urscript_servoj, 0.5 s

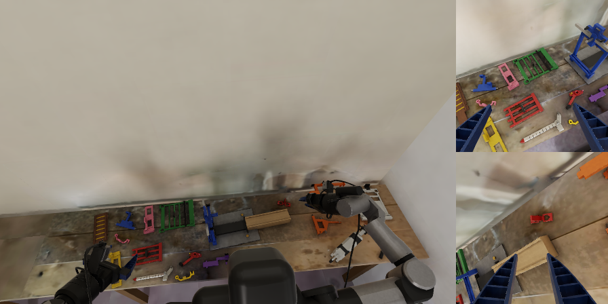R joints -17 -92 7 -102 -106 53 -48, 450 -339 172, 52 35 -78, -35 -75 -56, 37. L joints 48 57 92 -123 -57 -80 -65, 241 421 335, 75 -29 -60, -38 -93 -2, 102. Camera -65 41 1203, 65 -4 -76, -9 -100 -3
servoj([-0.2961, -1.6076, 0.1244, -1.7870, -1.8560, 0.9336, -0.8352]) # right
rq_move(162) # right
servoj([0.8380, 0.9986, 1.6122, -2.1536, -1.0033, -1.4005, -1.1358]) # left
rq_move(0) # left

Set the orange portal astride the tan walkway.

servoj([0.0026, -1.5276, -0.0100, -1.7147, -1.5068, 0.7025, -1.3060]) # right
rq_move(161) # right
